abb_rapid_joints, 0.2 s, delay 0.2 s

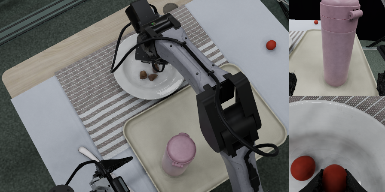R joints -2 131 109 -54 11 35, 499 -279 45, 22 -20 -95, -62 -78 1, 23. L joints -28 91 26 45 60 17, 224 -57 130, 1 -99 -17, -100 -1 2, 94. Camera 116 -6 956, 30 -19 -93, -52 -85 0
T_ROB_R: MoveAbsJ [-2.5,131.4,109.4,-54.2,10.8,34.6], vmax, fine, tool0;
T_ROB_R: g_MoveTo 23.1;
T_ROB_L: MoveAbsJ [-27.9,91.1,26.4,44.8,59.9,16.7], vmax, fine, tool0;
T_ROB_L: g_MoveTo 93.5;

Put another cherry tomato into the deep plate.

T_ROB_R: MoveAbsJ [-2.5,131.6,110.0,-54.5,10.7,34.6], vmax, fine, tool0;
T_ROB_R: g_MoveTo 21.9;
T_ROB_L: g_MoveTo 93.6;
